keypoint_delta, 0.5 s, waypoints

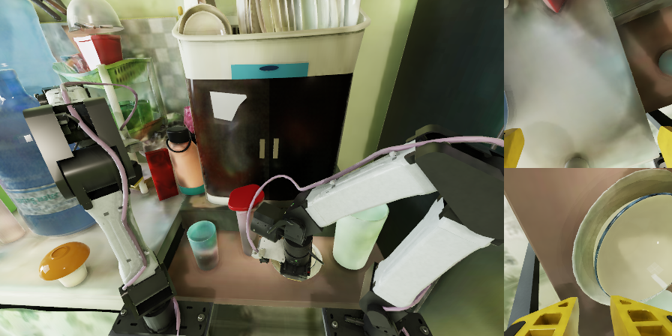R 95 532 377, 8 95 29, 25 -30 92, 21. L -375 344 529, 11 97 23, 91 -1 -42, 94. Camera 633, -2 52 86, 100 4 0

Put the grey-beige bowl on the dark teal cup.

R500508501503498510499499502 L500500500504500499496500502
